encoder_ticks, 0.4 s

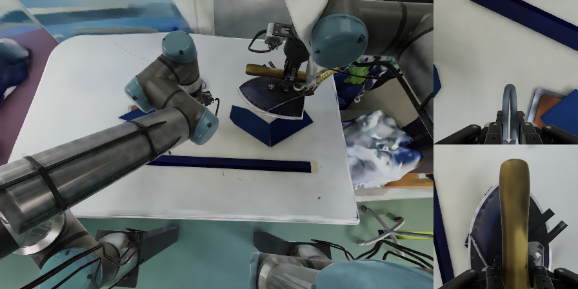R joints 87 -81 95 -104 -90 97, 550 -203 229, 0 -1 -100, 98 -18 0, 34. L joints 52 -74 109 -126 -90 -62, 504 82 84, 0 0 -100, -41 91 0, 19. Camera 158 -28 746, 32 3 -95, 6 -100 -2
3038,1124,3133,864,1023,3157,34,2638,1209,3292,618,1022,1337,19

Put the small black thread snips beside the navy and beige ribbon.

3038,1124,3133,864,1023,3157,0,2626,1244,3307,569,1022,1332,0
